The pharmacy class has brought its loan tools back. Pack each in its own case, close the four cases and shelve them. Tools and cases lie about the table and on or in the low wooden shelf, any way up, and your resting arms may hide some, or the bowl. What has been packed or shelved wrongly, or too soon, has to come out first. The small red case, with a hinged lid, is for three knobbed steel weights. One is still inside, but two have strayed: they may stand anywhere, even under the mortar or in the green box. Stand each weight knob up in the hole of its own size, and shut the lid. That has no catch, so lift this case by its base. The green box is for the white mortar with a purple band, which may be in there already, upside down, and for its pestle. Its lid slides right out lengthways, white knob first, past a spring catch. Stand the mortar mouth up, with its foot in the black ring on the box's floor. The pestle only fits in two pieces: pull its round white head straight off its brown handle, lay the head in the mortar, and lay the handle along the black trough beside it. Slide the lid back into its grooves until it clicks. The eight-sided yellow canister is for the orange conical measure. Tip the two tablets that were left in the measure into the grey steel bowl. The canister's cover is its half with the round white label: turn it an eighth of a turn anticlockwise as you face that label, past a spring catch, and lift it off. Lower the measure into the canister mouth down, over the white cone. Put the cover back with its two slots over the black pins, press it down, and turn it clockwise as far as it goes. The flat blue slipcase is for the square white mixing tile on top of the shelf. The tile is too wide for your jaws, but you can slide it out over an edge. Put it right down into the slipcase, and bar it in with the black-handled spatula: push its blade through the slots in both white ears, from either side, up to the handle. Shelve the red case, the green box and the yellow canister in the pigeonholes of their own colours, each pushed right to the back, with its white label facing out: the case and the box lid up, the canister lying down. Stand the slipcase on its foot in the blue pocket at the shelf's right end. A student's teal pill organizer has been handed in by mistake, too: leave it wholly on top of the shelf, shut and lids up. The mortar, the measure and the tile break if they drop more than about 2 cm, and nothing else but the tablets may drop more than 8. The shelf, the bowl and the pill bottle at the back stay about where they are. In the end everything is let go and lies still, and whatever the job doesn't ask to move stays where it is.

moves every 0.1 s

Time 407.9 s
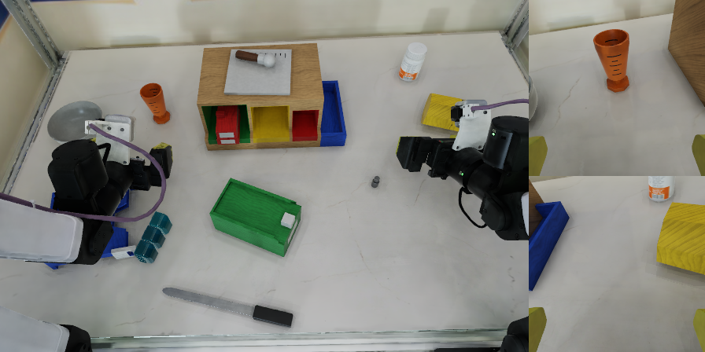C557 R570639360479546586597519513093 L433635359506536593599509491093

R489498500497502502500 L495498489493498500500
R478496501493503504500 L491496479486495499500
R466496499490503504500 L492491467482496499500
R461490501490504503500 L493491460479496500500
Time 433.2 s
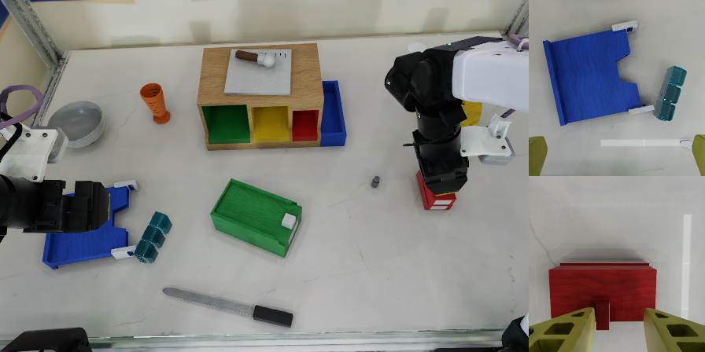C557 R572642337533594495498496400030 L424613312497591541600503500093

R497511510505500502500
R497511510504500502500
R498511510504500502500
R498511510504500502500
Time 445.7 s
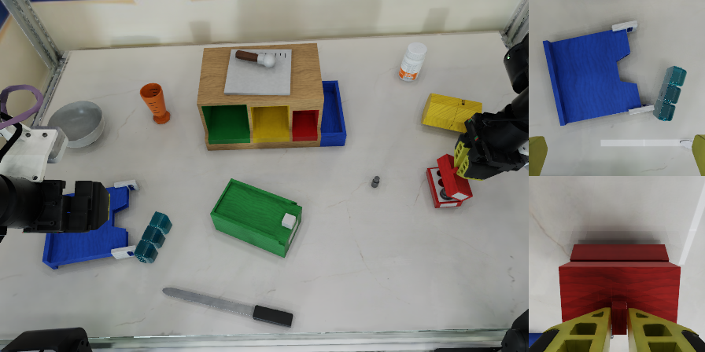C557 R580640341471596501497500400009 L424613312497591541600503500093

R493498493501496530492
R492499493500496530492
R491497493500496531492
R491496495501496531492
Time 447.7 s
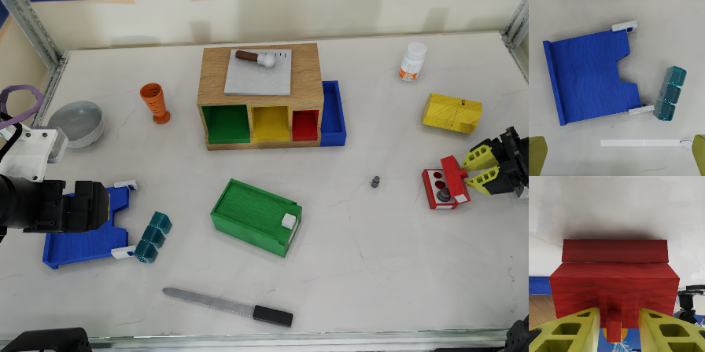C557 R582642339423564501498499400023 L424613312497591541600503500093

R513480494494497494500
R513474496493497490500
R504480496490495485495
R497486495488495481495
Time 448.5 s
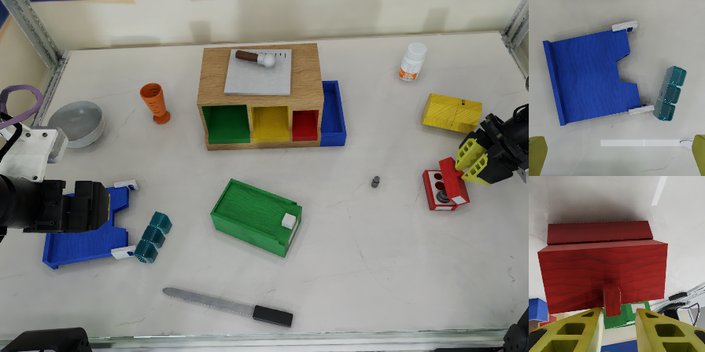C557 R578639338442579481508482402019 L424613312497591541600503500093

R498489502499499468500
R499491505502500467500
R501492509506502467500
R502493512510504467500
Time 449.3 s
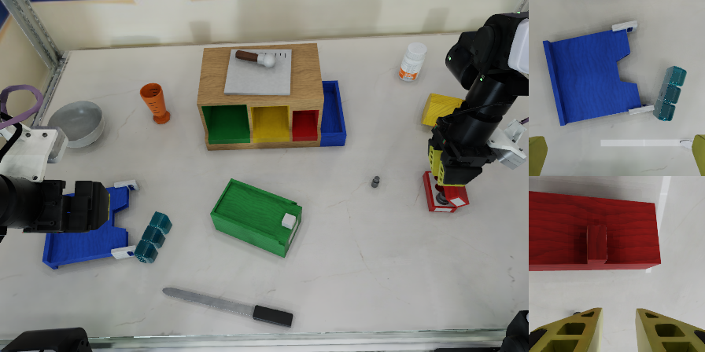C557 R568638335488597480504481402019 L424613312497591541600503500093

R502501519522507476500
R502508520522505480500
R513511521518504486500
R520509522516503490500
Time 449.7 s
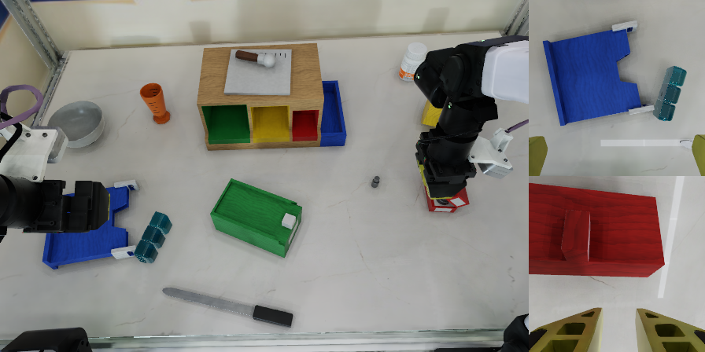C557 R566644333502599487501487401019 L424613312497591541600503500093

R528502524515502493500
R533498522513502494500
R534493521512501494500
R530491519512500494500
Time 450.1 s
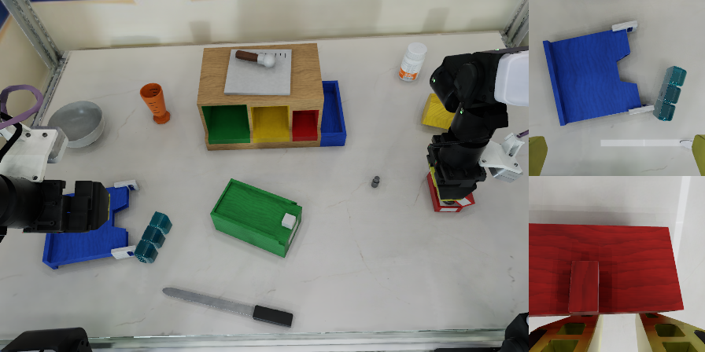C557 R573647335503599489498489401019 L424613312497591541600503500093

R526489517511500494500
R525489515511500494500
R521488516510501493500
R517488515510500493500
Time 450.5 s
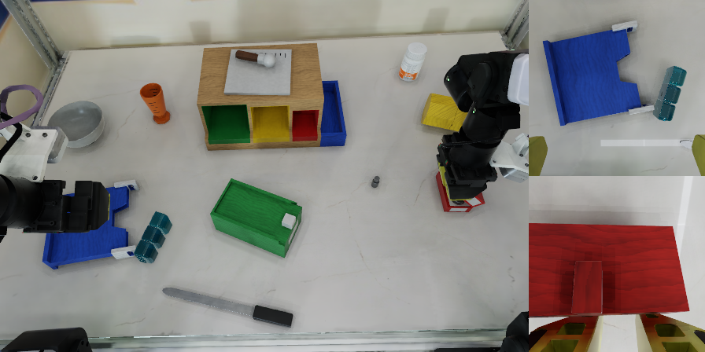C557 R577648335503600490498491400019 L424613312497591541600503500093

R514488515510500493500
R513488515510500493500
R503478515509501493500
R493468514509502493500
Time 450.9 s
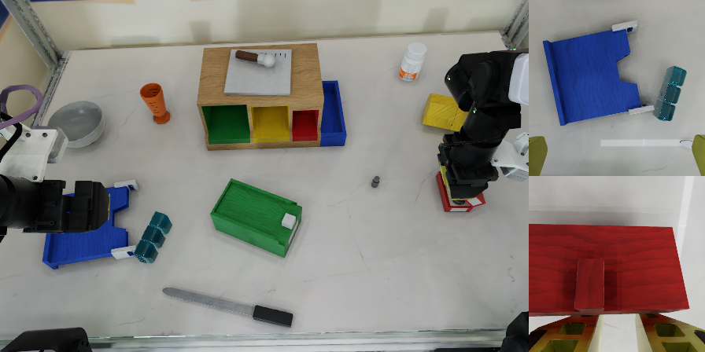C557 R577646336504600492498492400019 L424613312497591541600503500093

R488459512508502494500
R486453508506502495500
R494457504505503496500
R501462502504502496500
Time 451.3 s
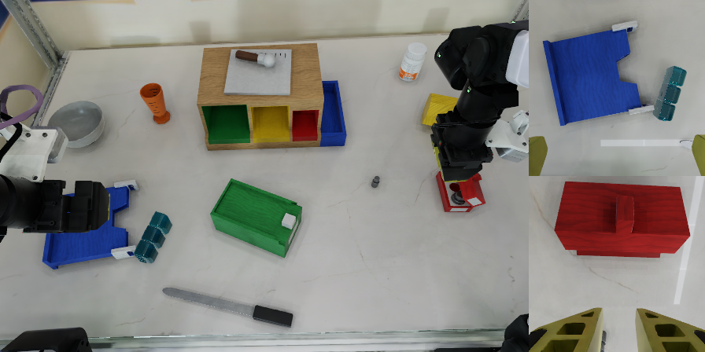C557 R572637339505600497499497400019 L424613312497591541600503500093

R505473500503502496500
R505480500503502495500
R505485501503502496500
R504486503504502496500
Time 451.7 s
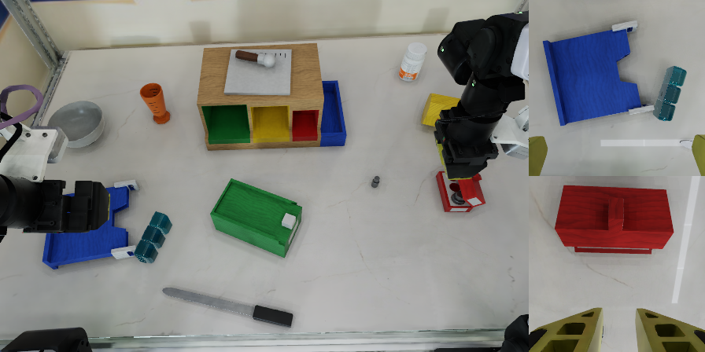C557 R572634338505600496499496400019 L424613312497591541600503500093

R504486504504501496500
R504486505504501496500
R503487504504501497500
R502491503503501497500
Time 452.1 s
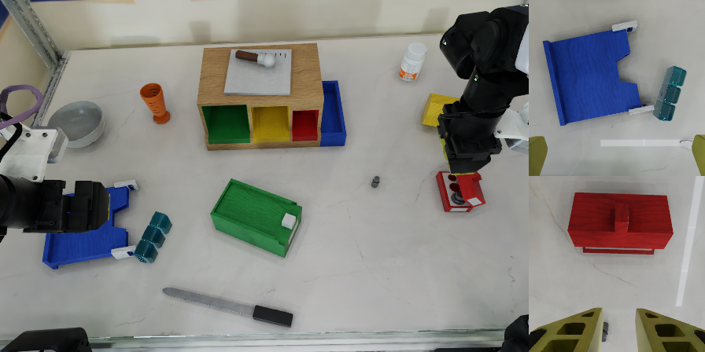C557 R573631339507600498498499400019 L424613312497591541600503500093

R501496501
hold
hold
hold
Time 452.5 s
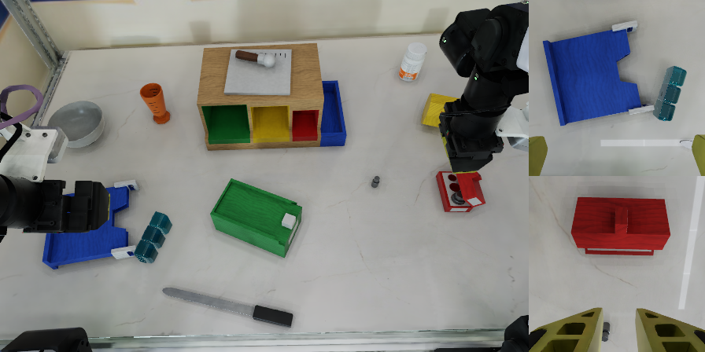C557 R573630339509600499497499400019 L424613312497591541600503500093

hold
hold
hold
hold
R499502500
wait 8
R506513500499501495500
R511525500498503490500
R516530500499503485500
R518530501500503483500
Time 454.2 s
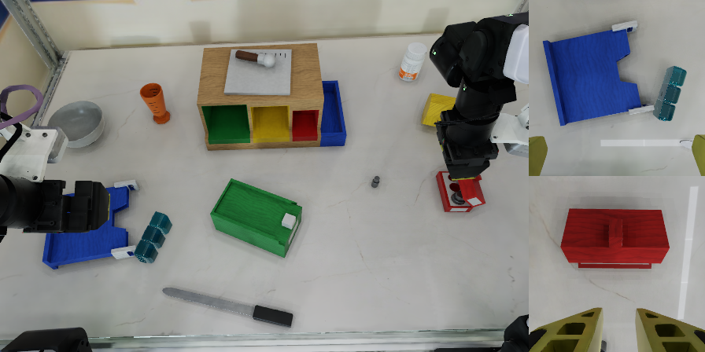C557 R575636338517598496496497400019 L424613312497591541600503500093

R514526504502501488500
R510525506504500493500
R515521505503500496500
R521517504502499497500
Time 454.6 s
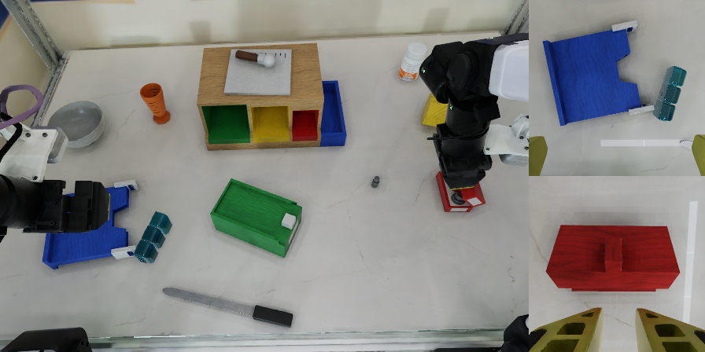C557 R577641338524597497496498400019 L424613312497591541600503500093

R526512504502499498500
R531511502
R528509501
R525507500501499498500
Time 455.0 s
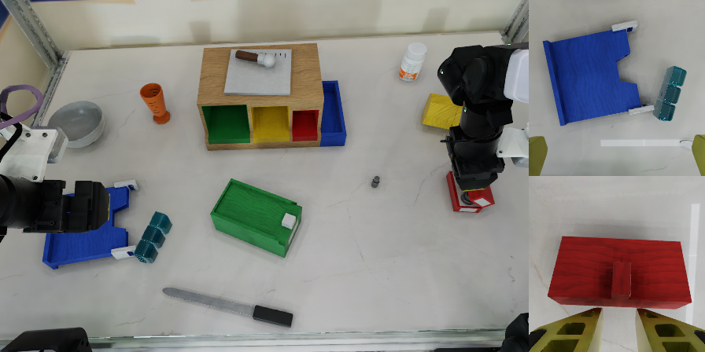C557 R584644338524597497495498400019 L424613312497591541600503500093

R522504500
R520503500
R516502499
R512501499
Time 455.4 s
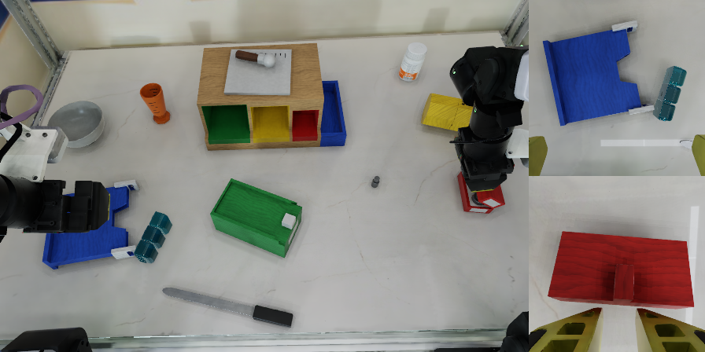C557 R587644338524597497495498400019 L424613312497591541600503500093

R510501500
R509500500
R498490500502501498500
R488480499
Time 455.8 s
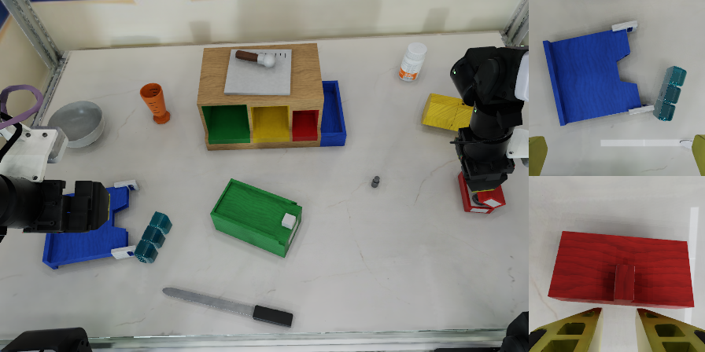C557 R587644338524597497495498400019 L424613312497591541600503500093

R484469499
R482460498
R490460497
R498465494500501499500
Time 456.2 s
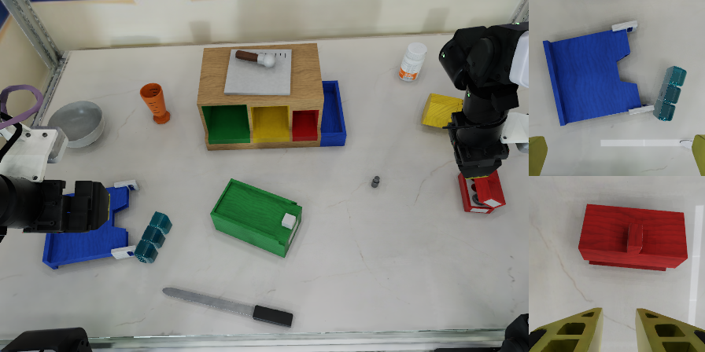C557 R582636341524597500496501400019 L424613312497591541600503500093

R502477492
R502486491
R502490492
R501490495
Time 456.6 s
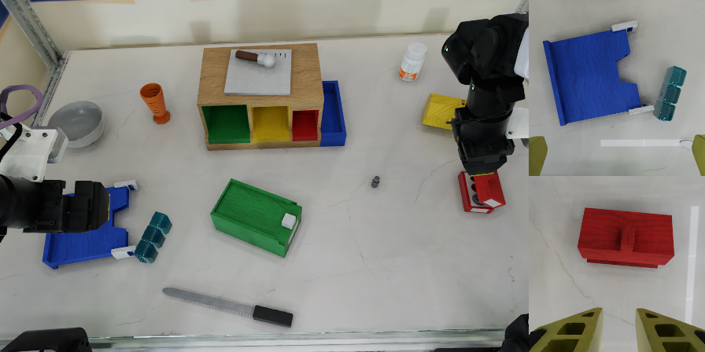C557 R582633340525597498496499400019 L424613312497591541600503500093

R501490496
R501490496
R501491498
R500494499
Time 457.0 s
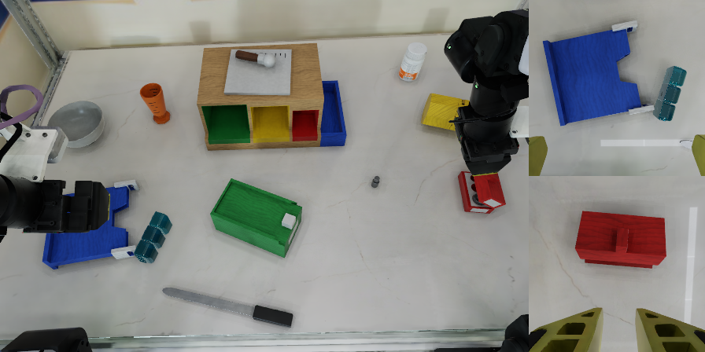C557 R583631339525597499496500400019 L424613312497591541600503500093

R500497500
hold
hold
hold
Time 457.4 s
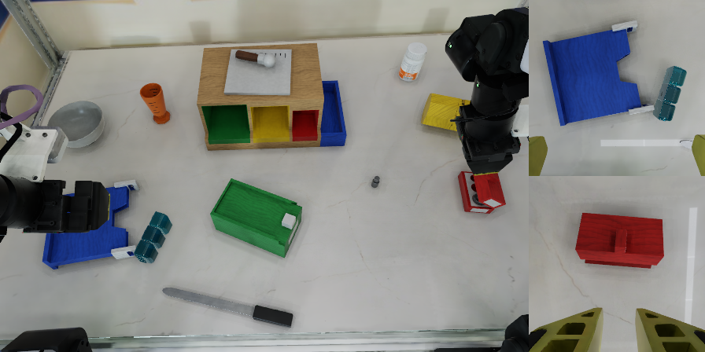C557 R583631338526597498495500400019 L424613312497591541600503500093

hold
R509500500498503492500
R518499499496505484500
R524497498496506478523
R526498496494507475523
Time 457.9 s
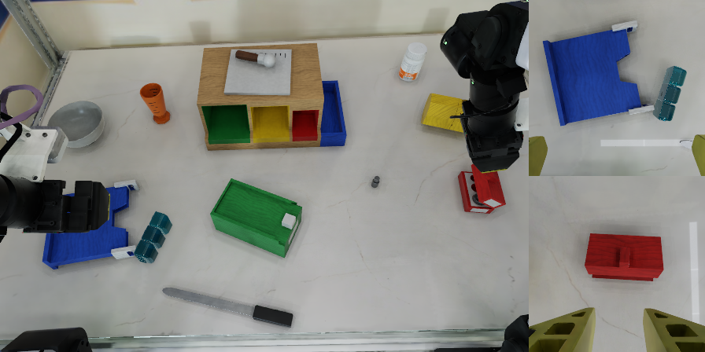C557 R586628339535594499492502400029 L424613312497591541600503500093

R526498494495506474513
R526495495496505474500
R525498495496504476500
R524502496496502478500
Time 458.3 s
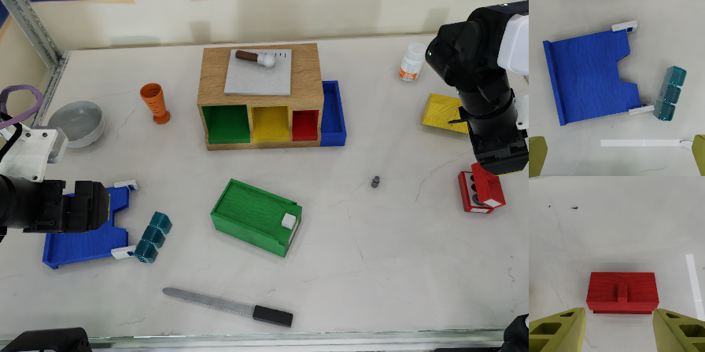C557 R592626338555583495488503401041 L424613312497591541600503500093

R517510497496501484500
R511514497495500490500
R507519495494500494500
R505521495494500496500
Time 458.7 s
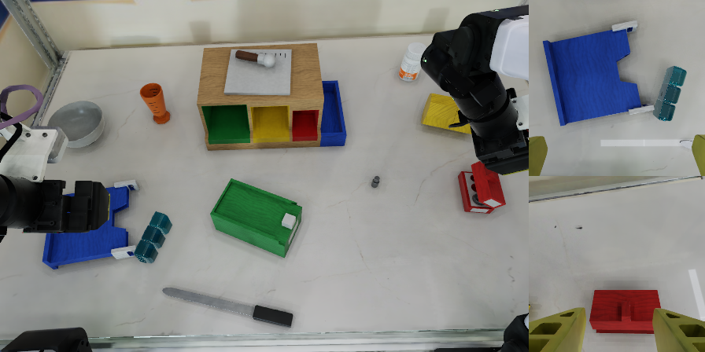C557 R595625338564577495487504401041 L424613312497591541600503500093

R504523495494500497500
R503524497495500497500
R502524499496500498500
R502522499496500498500
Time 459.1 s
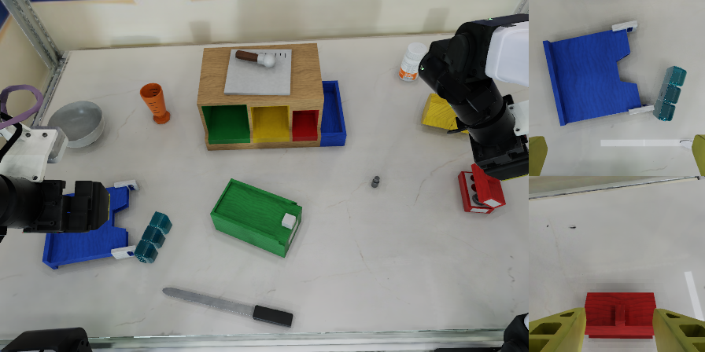C557 R595627337565576493487502401041 L424613312497591541600503500093

R502519500497500498500
R502517499497500498500
R502517499497500498500
R502516498496499498500
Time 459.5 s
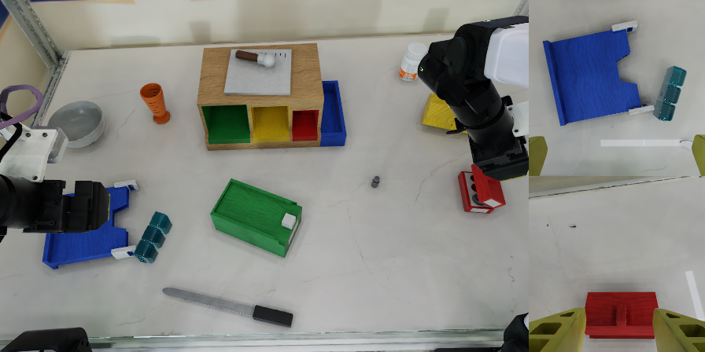C557 R595628338565576493487502401041 L424613312497591541600503500093

R502516498496499498500
R502513499497499499500
R501507501
R501502501
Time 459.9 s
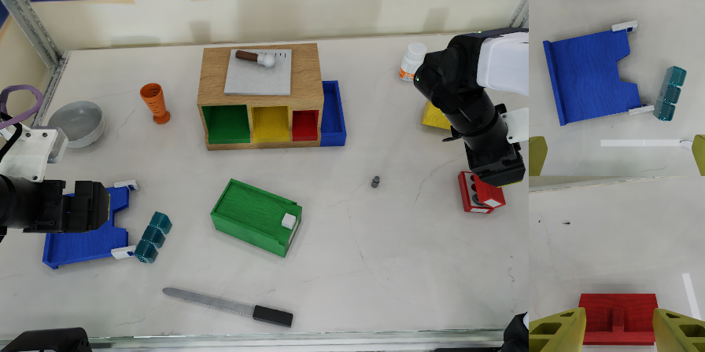C557 R596632337565575492487500401041 L424613312497591541600503500093

hold
hold
hold
hold
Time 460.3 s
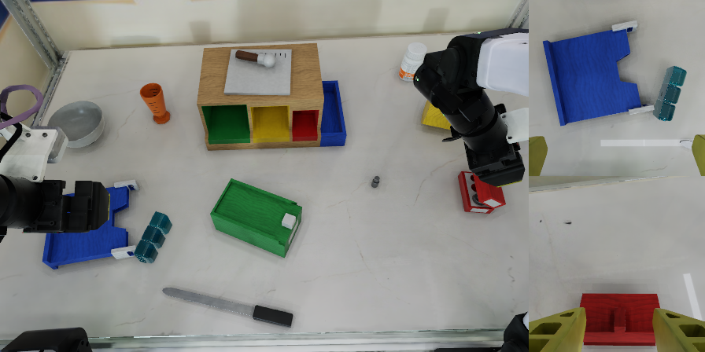C557 R596632337566575492487500401041 L424613312497591541600503500093

hold
R501504500
R501509500499499500500
R500513501
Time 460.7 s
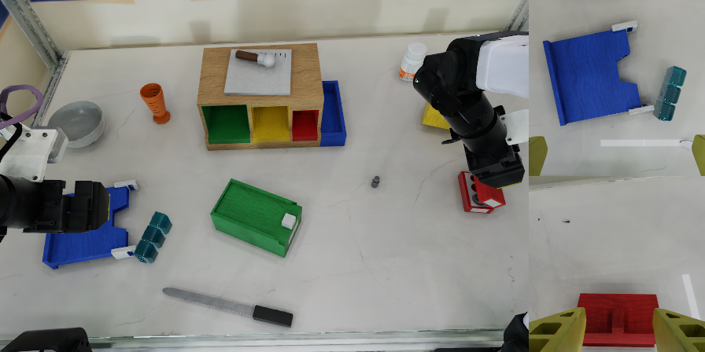C557 R596633337566575492488499401041 L424613312497591541600503500093

R500515502
R500511503
R500509503
R500509502
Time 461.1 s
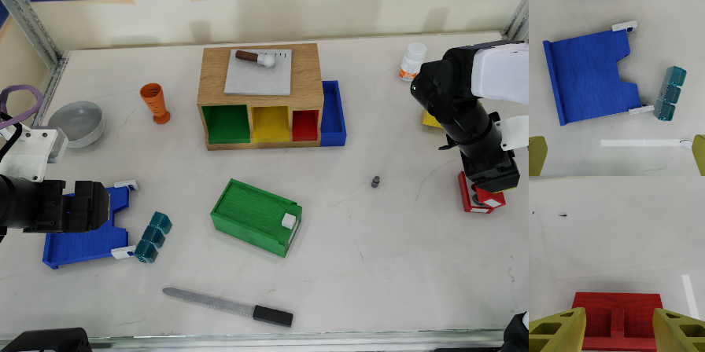C557 R596637337566575492489499401041 L424613312497591541600503500093

R500509501
R500510501
R500510501501501500500
R500510501
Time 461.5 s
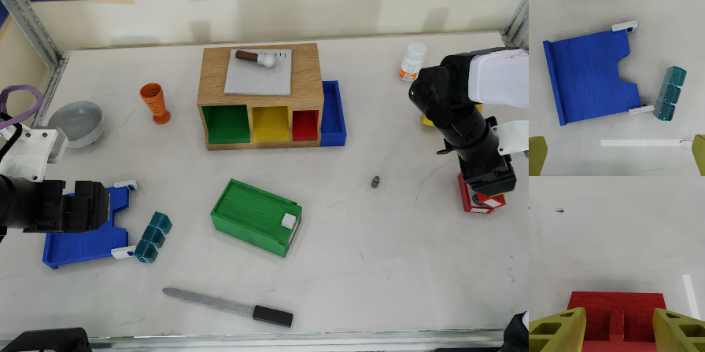C557 R596639337566575492489499401041 L424613312497591541600503500093

R500507501
R500504502
R500502502
R501502501
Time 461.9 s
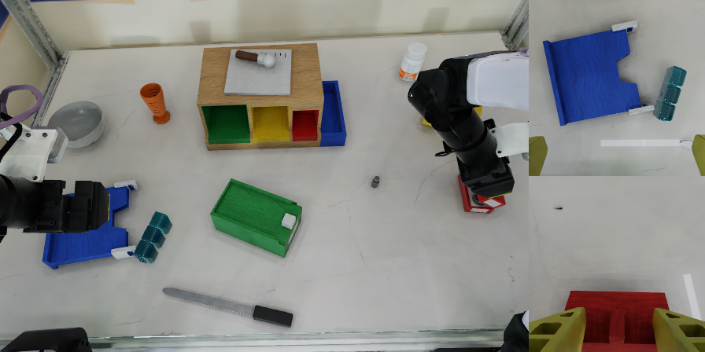C557 R596640337566575492489499401041 L424613312497591541600503500093

hold
hold
hold
hold
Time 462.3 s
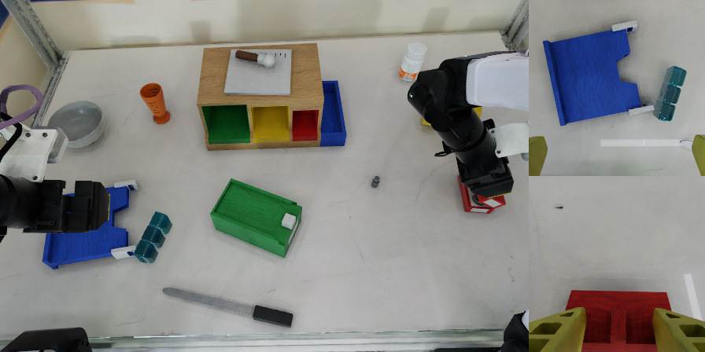C557 R596641337566575492489499401041 L424613312497591541600503500093

hold
hold
hold
R500500500500501499460
R500500500500501499460
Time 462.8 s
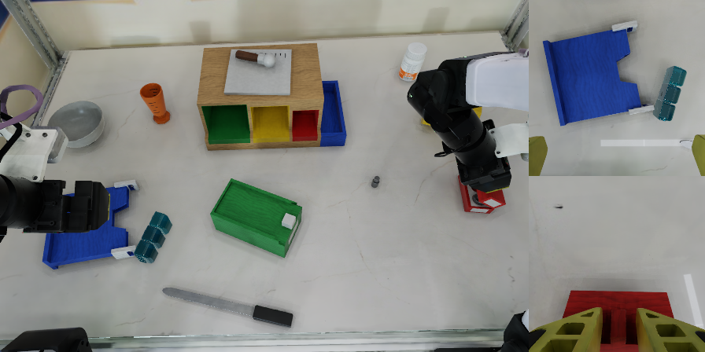C557 R596641337566575492489499401014 L424613312497591541600503500093

R500499500500501500481
R500499500500501500493
R499499500500501500493
R499499500500500500493
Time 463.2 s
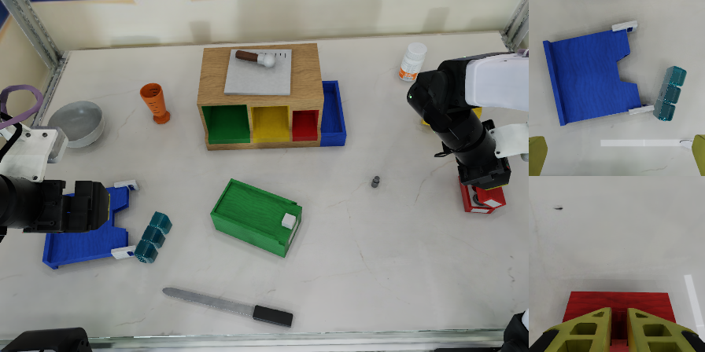C557 R596641337566575492488500401009 L424613312497591541600503500093

hold
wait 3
R502498500501500508493
R504497499501501516493
R505496499503500523493
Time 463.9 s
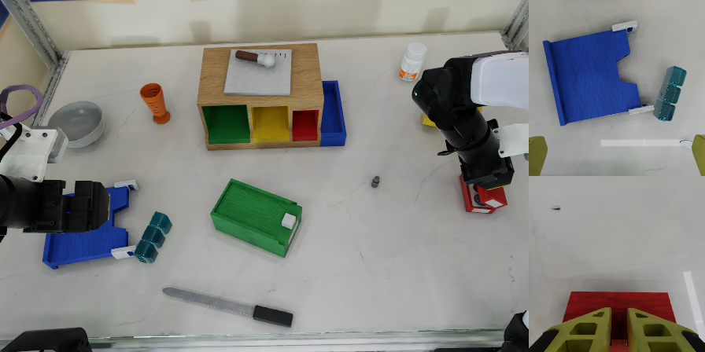C557 R597641337562578491486499401009 L424613312497591541600503500093

R505495500504498528493
R501497501505495529493
R498498503505493528493
R496500505506492528493
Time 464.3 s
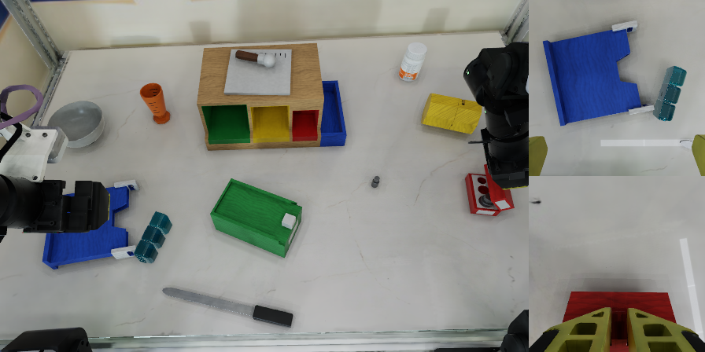C557 R601641336544589490483497401009 L424613312497591541600503500093

R496501505506491527493
R496501505507492528493
R496501505507492529493
R495502505508493530493
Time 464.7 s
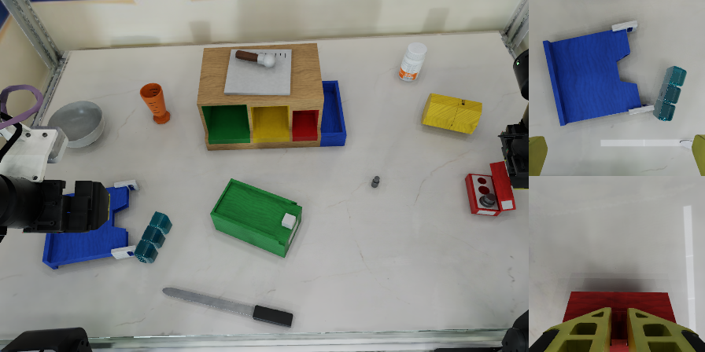C557 R603642335521597493484496401009 L424613312497591541600503500093

R495502505508493530493
R495503506508493530493
R495503507508494529492
R492501507507494522492
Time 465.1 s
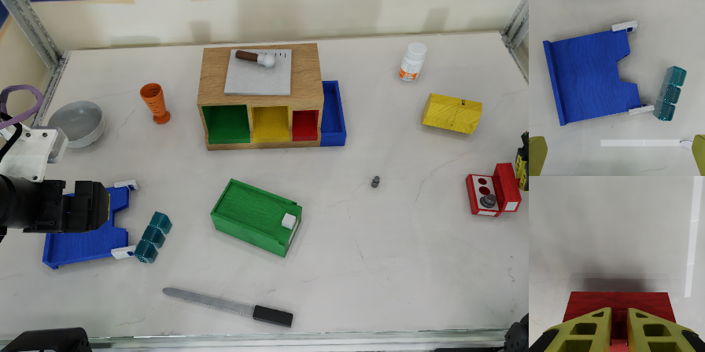C557 R606643334493600498485497401009 L424613312497591541600503500093

R492501508507494520492
R493501508507495519492
R494502507506496518492
R494502506506497516492
